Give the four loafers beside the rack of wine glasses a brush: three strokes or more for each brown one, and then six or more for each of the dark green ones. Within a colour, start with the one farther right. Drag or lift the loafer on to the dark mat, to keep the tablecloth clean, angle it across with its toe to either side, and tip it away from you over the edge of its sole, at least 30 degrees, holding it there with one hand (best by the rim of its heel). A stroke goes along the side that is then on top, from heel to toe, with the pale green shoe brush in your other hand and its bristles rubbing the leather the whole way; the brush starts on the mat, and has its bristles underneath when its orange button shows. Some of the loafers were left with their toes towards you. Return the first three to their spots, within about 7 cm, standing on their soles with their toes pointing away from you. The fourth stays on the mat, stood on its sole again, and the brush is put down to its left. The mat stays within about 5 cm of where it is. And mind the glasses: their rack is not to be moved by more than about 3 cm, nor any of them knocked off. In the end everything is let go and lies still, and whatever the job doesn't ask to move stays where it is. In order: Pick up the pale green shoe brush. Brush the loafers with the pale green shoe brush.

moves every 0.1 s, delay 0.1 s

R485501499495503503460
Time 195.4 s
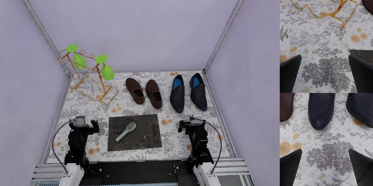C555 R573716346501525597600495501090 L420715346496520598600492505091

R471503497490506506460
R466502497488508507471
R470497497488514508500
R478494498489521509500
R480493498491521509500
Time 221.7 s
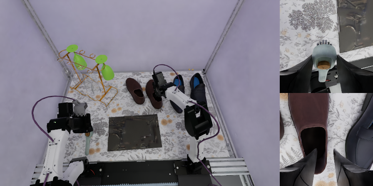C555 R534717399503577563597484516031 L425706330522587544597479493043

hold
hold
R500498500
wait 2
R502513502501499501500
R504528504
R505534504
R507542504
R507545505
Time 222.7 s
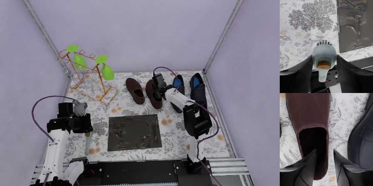C555 R535723399503577564597484516031 L425706330522587544597479493043

R507535505
R507526505
R507522501
R505520498498498500469
R505519496497498500469
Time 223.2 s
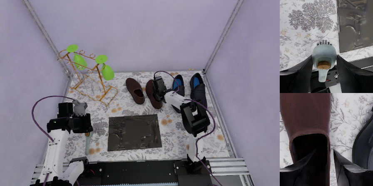C555 R535731401502575566598485514019 L425706330522587543597479493043

R505516496496498500481
R502515495496497500500
R502515495496498500500
R502515495496498500500
R502514495496498500498
R501514495496497500498
R501502491496498500498
R500489488496498500498
R500478484496498500498
R500466481496498500498
R501448471496498500498
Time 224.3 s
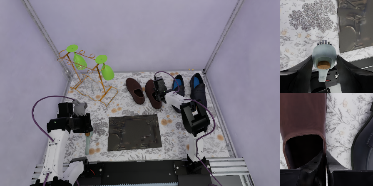C555 R537731400503575566598485514003 L425706330522587544597479493043

R502431465497499500498
R501435473
R497423478505500501498
R494415481508500503498
R494424488509501503498
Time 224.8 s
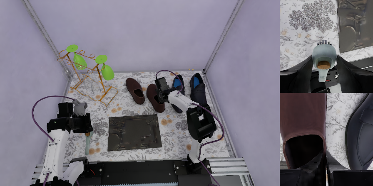C555 R539721388503583556597483519003 L425706330522587544597479493043

R495435494510502503498
R496450501511502504498
R497462503509503503498
R496464503509503503498
R496464505510503503498
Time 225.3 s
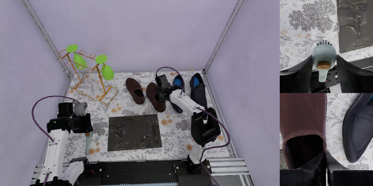C555 R538713385502582557597484519003 L425706330522587544597479493043

R496464506510502503498
R498467508510502503498
R500477507508502502498
R501492504504502500498
R501504502
